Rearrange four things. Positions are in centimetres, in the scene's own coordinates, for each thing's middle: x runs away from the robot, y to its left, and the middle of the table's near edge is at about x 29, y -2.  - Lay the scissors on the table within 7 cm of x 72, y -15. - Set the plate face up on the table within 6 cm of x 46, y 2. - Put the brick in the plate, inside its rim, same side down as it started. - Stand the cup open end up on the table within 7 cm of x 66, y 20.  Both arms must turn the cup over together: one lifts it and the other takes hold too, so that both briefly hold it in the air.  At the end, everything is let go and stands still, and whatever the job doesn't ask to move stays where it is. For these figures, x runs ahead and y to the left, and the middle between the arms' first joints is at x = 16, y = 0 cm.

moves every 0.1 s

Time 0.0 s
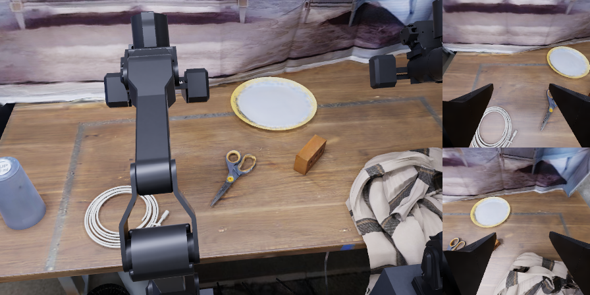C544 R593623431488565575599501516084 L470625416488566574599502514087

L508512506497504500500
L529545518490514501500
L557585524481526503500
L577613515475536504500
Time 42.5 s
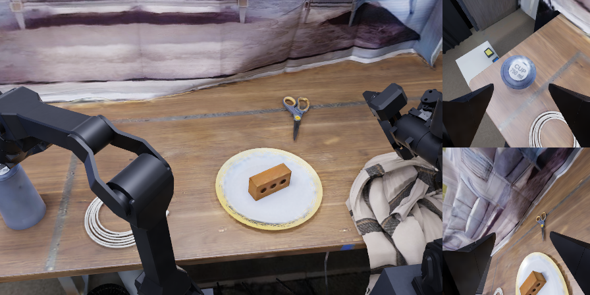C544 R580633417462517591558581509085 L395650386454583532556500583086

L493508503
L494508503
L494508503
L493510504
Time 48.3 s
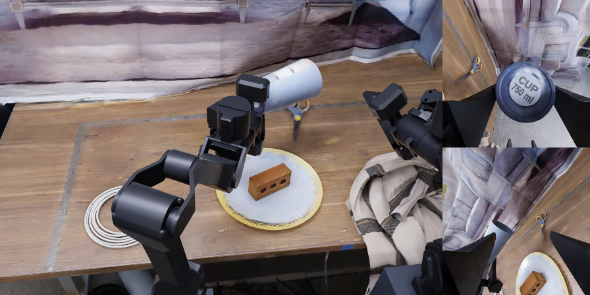C544 R580633417462517591557581509085 L524634427538502593500400502070

R488496505499497505500
R478494510499494511500
R468493513498491516500
R458494513497488519500
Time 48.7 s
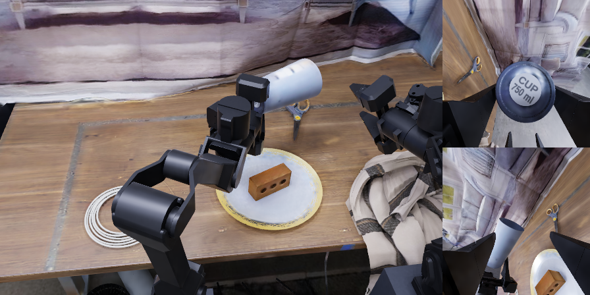C544 R570631421452513587543590510085 L524634427538502593500400502070

R452496512495487520500
R449498510494486520500
R450500507493486520500
R453504503493486518500
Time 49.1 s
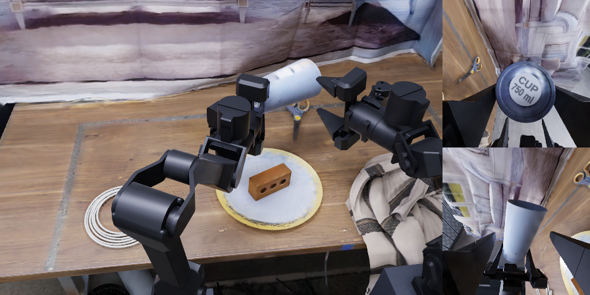C544 R553631424436506577518598508085 L524634427538502593500400502070

R458505499493487515500
R468504498494490512500
R481503498496494507500
R492501499499498503500
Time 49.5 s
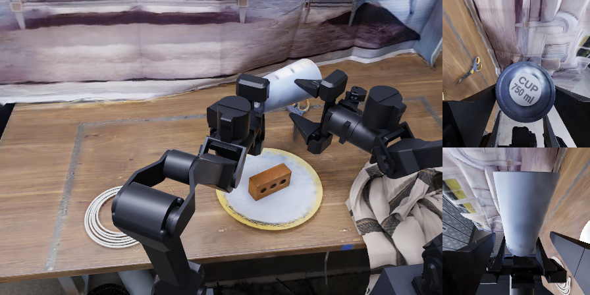C544 R539633423426500567500600500085 L524634427538502593500400502070

R498501500
hold
hold
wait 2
R499501505
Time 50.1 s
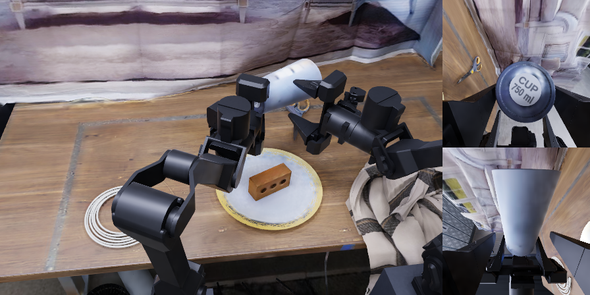C544 R539633423426500567500600501085 L524634427538502593500400502070

R499500509
R499500510
R497499507
R495499506
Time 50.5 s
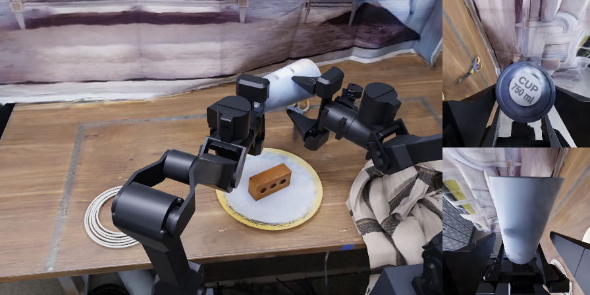C544 R538633427426500567500600501085 L524634427538502593500400502070

R494499505
R495499505
R496499505
R495499504
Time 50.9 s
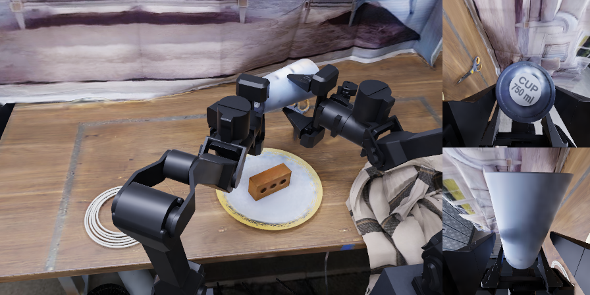C544 R536633428426500567500600500085 L524634427538502593500400502070

R496500503
R497500504
R497500503
R496498503
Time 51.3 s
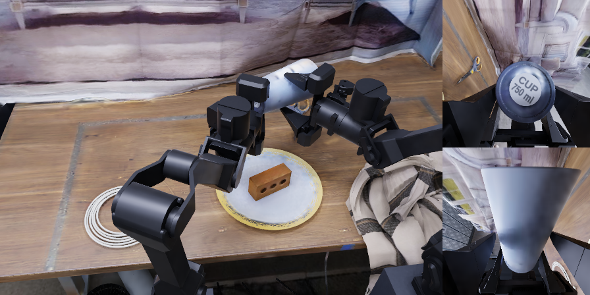C544 R535633430426500567500600500085 L524634427538502593500400502070

R497499502
R498500502
R498500503
R497499503
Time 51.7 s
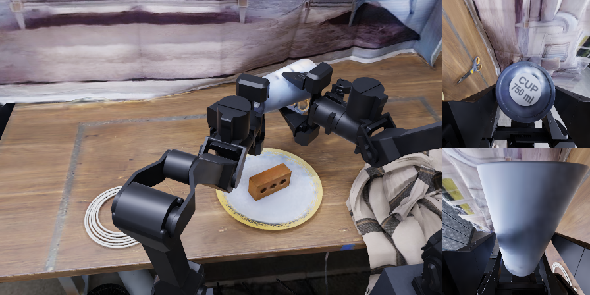C544 R534633431426500567500600500085 L524634427538502593500400502070

R496498503
R496499503
R496500504
R497499503
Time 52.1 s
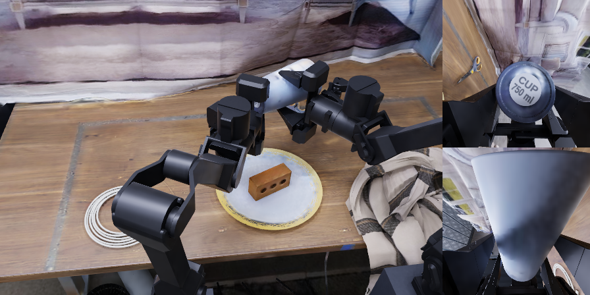C544 R532633432426500567500600500085 L524634427538502593500400502070

R499499501500500500460
R500501500500500500460
R500500500500500500460
R500500500500500499460
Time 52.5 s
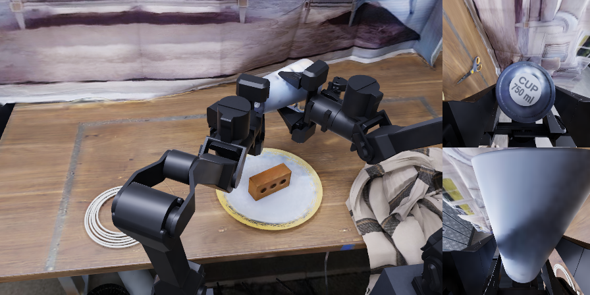C544 R532633432426500567500600500077 L525634427538502593500400502070

R500500500500500500460
R500500500500500500460
hold
hold
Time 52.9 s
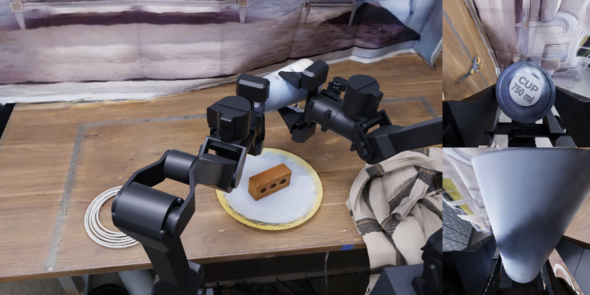C544 R532633432426500567500600500077 L525634427538502593500400502070

hold
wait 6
L500500499500500500517
L501500499500500500517
L500499500501500500516
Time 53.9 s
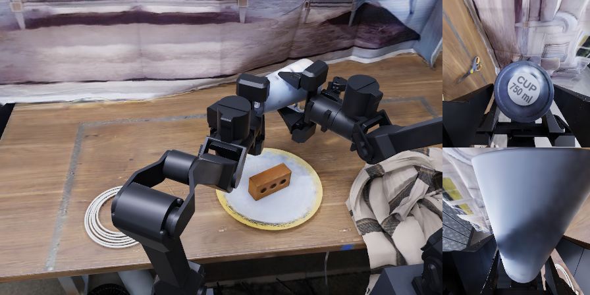C544 R532633432426500567501600500076 L525634427538501593500400502086

hold
hold
L500502500
L500502500
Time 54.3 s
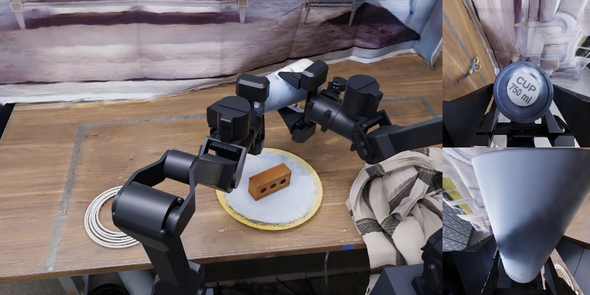C544 R532633432426500567501600500076 L524634427538501593500400501085

hold
L496500495
L492500491
L494501492
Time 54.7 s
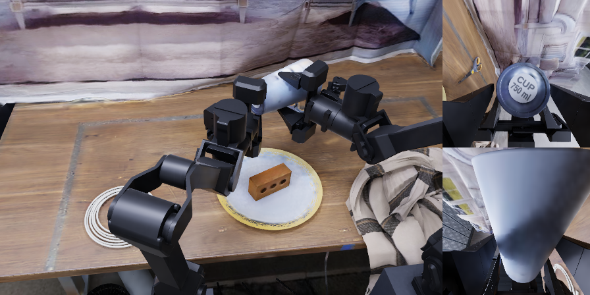C544 R532633432426500567501600500076 L523634425538501593500400501085

L494500492
L492500490
L493500493
L494500493
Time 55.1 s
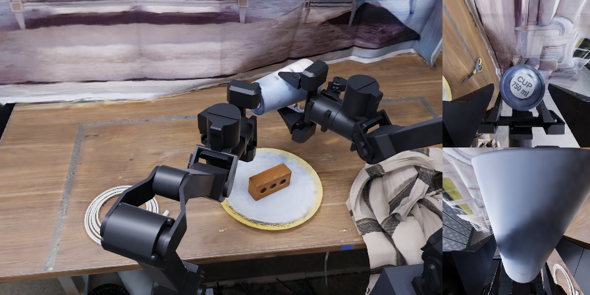C544 R532633432426500567501600500076 L520634422538501593500400501085

L492499490
L493500492
L480486490498494500500
L465472486496488500500
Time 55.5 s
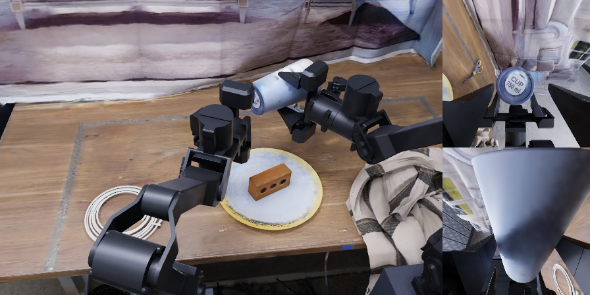C544 R532633432426500567501600500076 L514630418534502594500400502085

L456466483494485500500
L455467483495485500500
L455467483495486501500
L455468483495486501500
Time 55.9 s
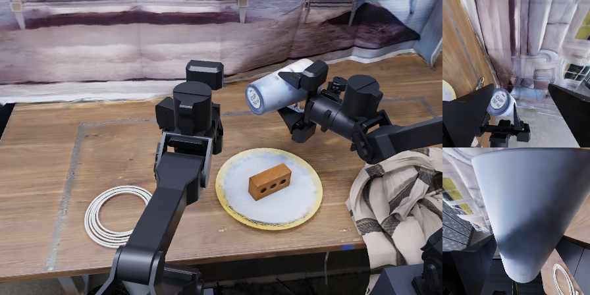C544 R532633432426500567501600500076 L496616411513510599500400510085

L456467482495485501500
L456468482495485500500
L456468482495485500500
L456469482495486501500
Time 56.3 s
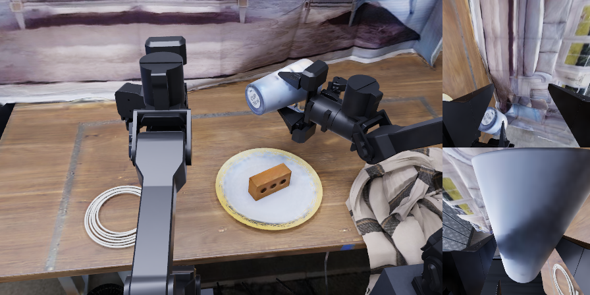C544 R532633432426500567501600500076 L479605405494516599498401516085

L475481489497492501500
L492494497
hold
hold
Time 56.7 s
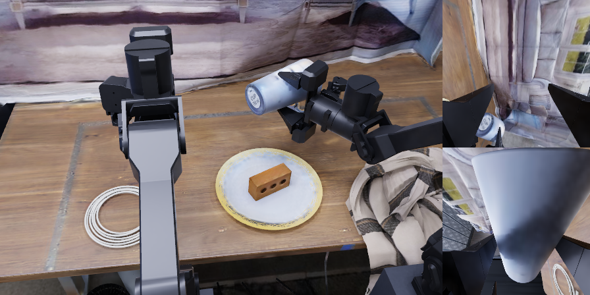C544 R532633432426500567501600500076 L473600403488518598497402518085

hold
R499501501
R496501503502500497490
R491500507505500494490
R487502510507500491490
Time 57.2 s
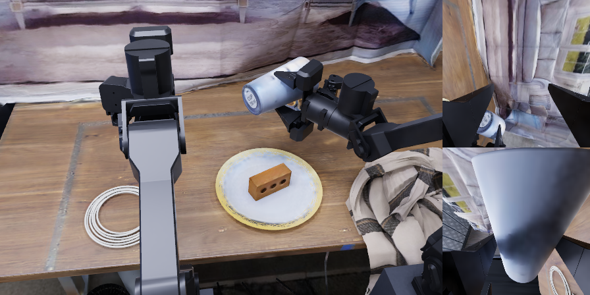C544 R530634434425501567506600504076 L473600403488518598497402518085

R482504512509500489490
R479505514511499486490
R475506517512499484490
R472508517513499482490
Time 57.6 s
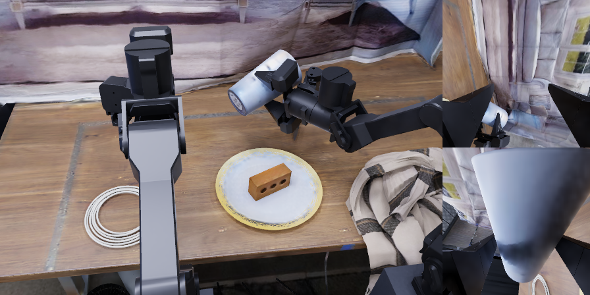C544 R521637440425506566525595520076 L473600403488518598497402518085

R469511517515499481490
R467514517516498480490
R466515517517498479490
R464518516517497478490
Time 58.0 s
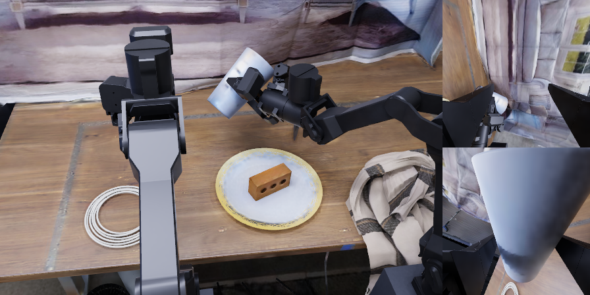C544 R507644446425513565549577541076 L473600403488518598497402518085

R464520514518496478490
R464521513518496478490
R465524511517496478490
R466523509517496479490
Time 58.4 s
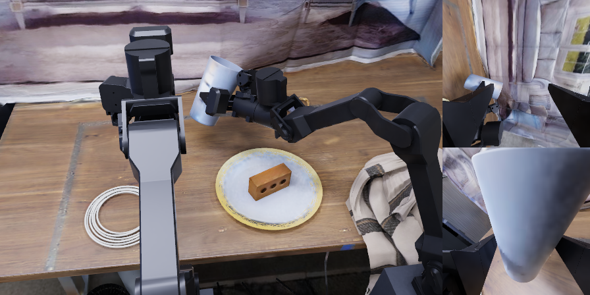C544 R493653451425520563564547561076 L473600403488518598497402518085

R468524506516495480490
R470524504515495482490
R474522503514495483490
R476520502513496485490
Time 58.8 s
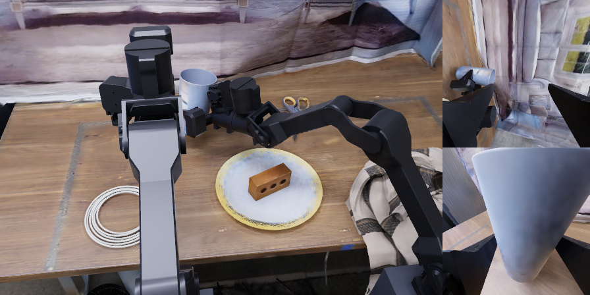C544 R481664452425525561566516573076 L473600403488518598497402518085

R480517502511497487490
R484514500509497490490
R489511500507497492490
R494506500504498496490
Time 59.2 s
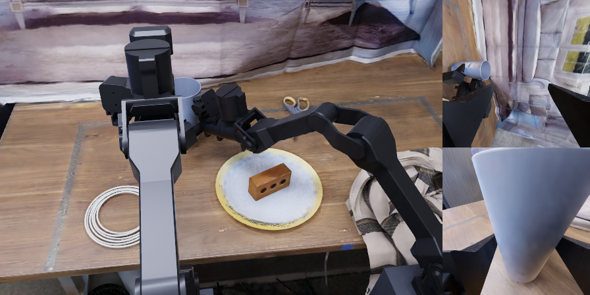C544 R476670451426528561563499578076 L473600403488518598497402518085

R497501500
R499499500
hold
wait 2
R500505501
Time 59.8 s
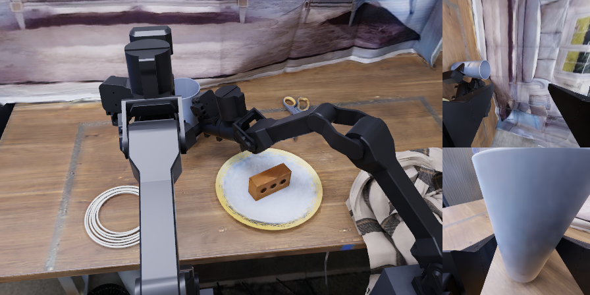C544 R476670452426528561563498578076 L473600403488518598497402518085

R500511501
R500510500
R500511500
R500512500
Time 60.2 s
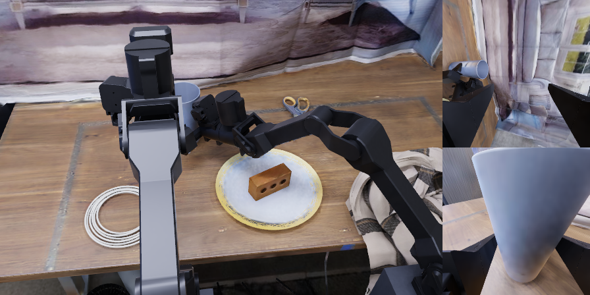C544 R475674452426528561563498578076 L473600403488518598497402518085

R500509500
R500504500500500500514
R500501500500500500511
R500499500500500500511
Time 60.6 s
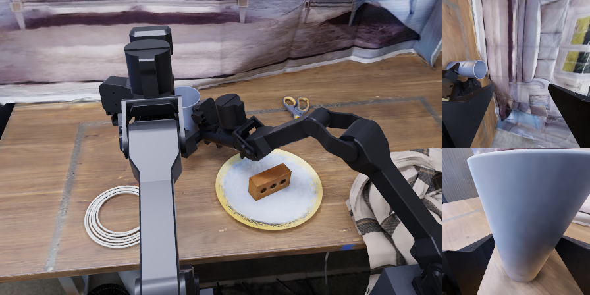C544 R476676452426528561563498578084 L473600403488518598497402518085

hold
hold
hold
hold
R515488487
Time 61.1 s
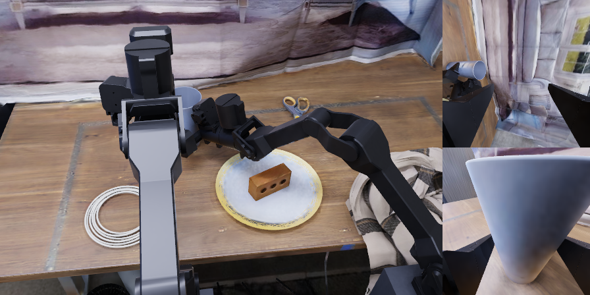C544 R477675451426528561563498578085 L473600403488518598497402518085

R530478474
R531472473498500498500
R525470478497500496500
R525472478496500496500
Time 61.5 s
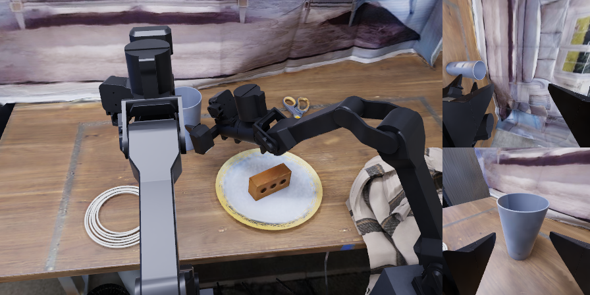C544 R488663442427532560563498578085 L473600403488518598497402518085

R526474477496500496500
R527476476496500496500
R528477476495501495500
R528477476495501495500
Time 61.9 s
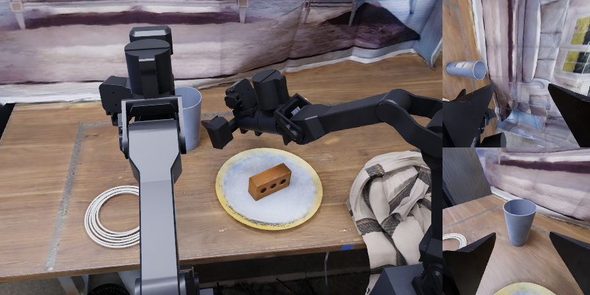C544 R498652433429539559563499577085 L473600403488518598497402518085

R528478476496500496500
R516487485498500498500
R505497495
hold
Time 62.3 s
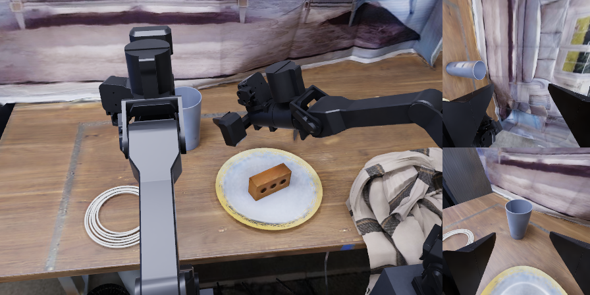C544 R504646428430542558564500577085 L473600403488518598497402518085

hold
hold
hold
hold
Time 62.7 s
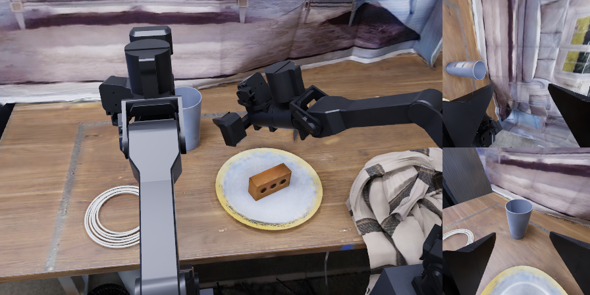C544 R504647428430543558564500577085 L473600403488518598497402518085

hold
hold
hold
hold
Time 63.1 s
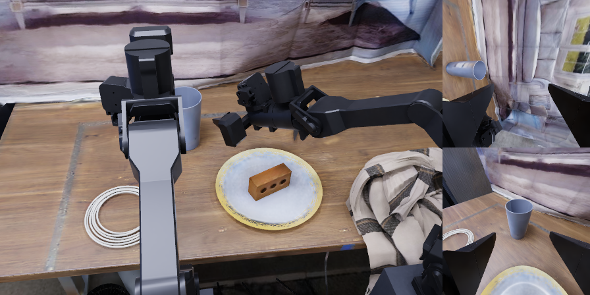C544 R504647428430543558564500577085 L473600403488518598497402518085

hold
hold
hold
hold
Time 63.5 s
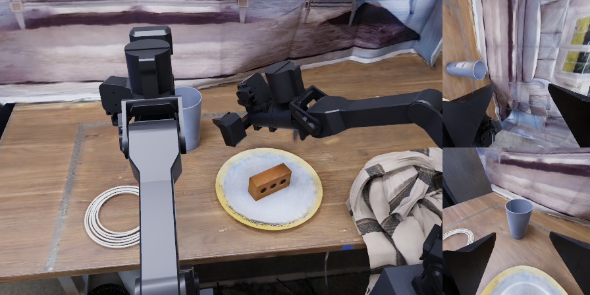C544 R504647428430543558564500577085 L473600403488518598497402518085

done
